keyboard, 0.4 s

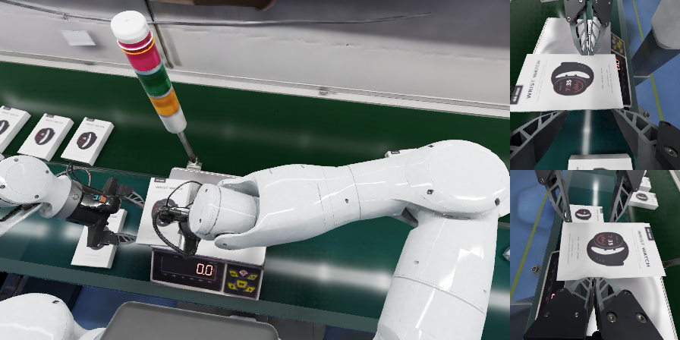R -164 635 166, -50 85 16, 15 -10 98, 0. L -277 635 172, 49 87 -3, -7 1 -100, 67. Camera 791, 0 90 44, 100 0 0

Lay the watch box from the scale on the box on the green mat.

R> a100 f4 s21 q1 j1 L> a97 f5 s19 j1
